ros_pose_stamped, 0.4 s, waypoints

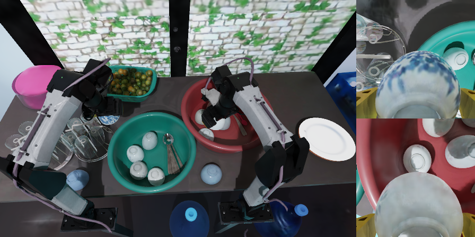R 314 -212 215, 16 10 -98, 51 -86 0, 77. L 317 206 282, 33 3 -94, 6 -100 -1, 71. Camera -125 -46 865, 57 -1 -82, -4 -100 -1
right_pose: {position: {x: 0.3139, y: -0.2116, z: 0.2153}, orientation: {x: -0.960, y: -0.261, z: -0.093, w: 0.026}}
right_gripper: {position: 0.0769}
left_pose: {position: {x: 0.3168, y: 0.2061, z: 0.2821}, orientation: {x: -0.986, y: -0.029, z: -0.167, w: 0.010}}
left_gripper: {position: 0.0713}

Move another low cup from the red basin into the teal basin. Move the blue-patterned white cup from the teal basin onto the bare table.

right_pose: {position: {x: 0.2847, y: -0.0708, z: 0.2226}, orientation: {x: -0.927, y: -0.362, z: -0.088, w: 0.036}}
right_gripper: {position: 0.0359}
left_pose: {position: {x: 0.3933, y: 0.3533, z: 0.2947}, orientation: {x: -0.972, y: 0.123, z: -0.194, w: 0.048}}
left_gripper: {position: 0.0303}
